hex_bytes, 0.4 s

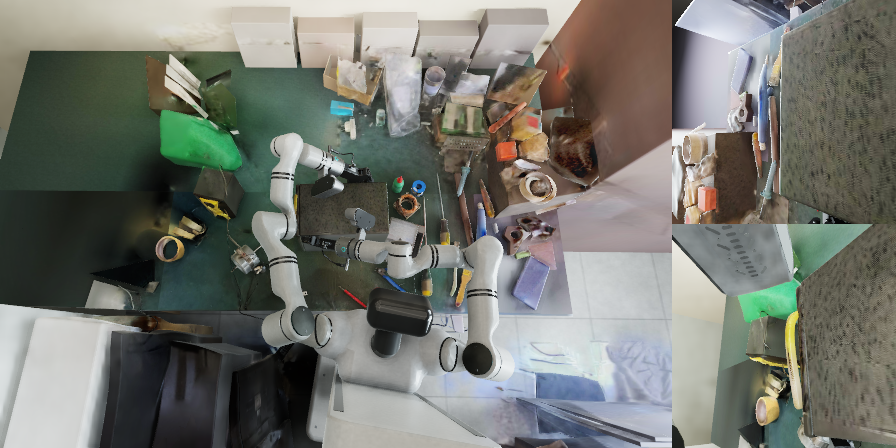R -101 1156 292, -78 56 28, 58 81 0, 0. L 98 1156 481, 75 67 -3, -67 75 -1, 0. Camera 1403, -1 96 28, 100 1 0

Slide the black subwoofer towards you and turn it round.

7F27A27188058077FBFFF7BD76677D800800800FFF
